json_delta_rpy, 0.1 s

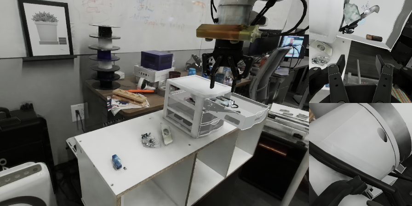R 563 15 221, -9 2 -100, -96 -27 8, 59. Camera 272 515 393, 70 -59 -40, -61 -79 7

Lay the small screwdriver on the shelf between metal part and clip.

{"arm": {"position": {"x": -4.6, "y": -11.4, "z": -3.3}, "rotation": {"roll": -0.1, "pitch": 0.1, "yaw": -3.1}, "grip": 0.66}}
